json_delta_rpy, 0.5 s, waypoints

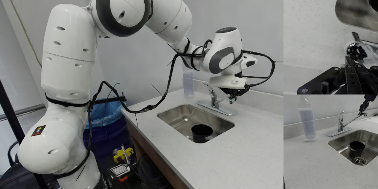R 723 -47 125, 37 7 -93, -20 98 -1, 0. Camera 51 -413 440, 42 85 -33, 86 -48 -16

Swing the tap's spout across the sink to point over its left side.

{"arm": {"position": {"x": -99.1, "y": 109.1, "z": 2.9}, "rotation": {"roll": -1.1, "pitch": 3.8, "yaw": 8.3}}}
